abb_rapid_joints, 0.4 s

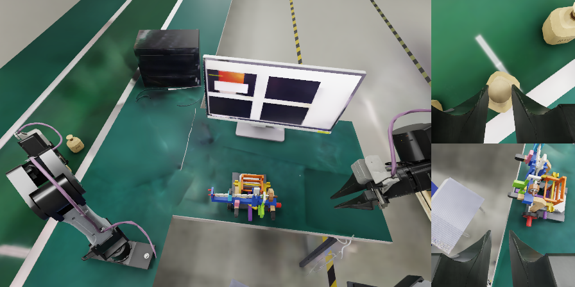R joints 39 75 92 -71 -50 -54, 142 -161 335, -19 83 -53, 95 28 10, 20. L joints 56 94 49 9 -1 0, 241 772 90, 45 67 -60, 83 -56 -1, 26. Camera -141 80 869, 60 11 -79, 18 -98 0
T_ROB_R: MoveAbsJ [39.1,75.3,91.9,-71.4,-49.7,-54.1], vmax, fine, tool0;
T_ROB_R: g_MoveTo 19.8;
T_ROB_L: MoveAbsJ [55.6,94.1,48.7,8.5,-0.5,0.1], vmax, fine, tool0;
T_ROB_L: g_MoveTo 25.5;

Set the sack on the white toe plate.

T_ROB_R: g_MoveTo 19.4;
T_ROB_L: MoveAbsJ [52.2,83.5,46.0,2.9,9.5,9.6], vmax, fine, tool0;
T_ROB_L: g_MoveTo 0.0;
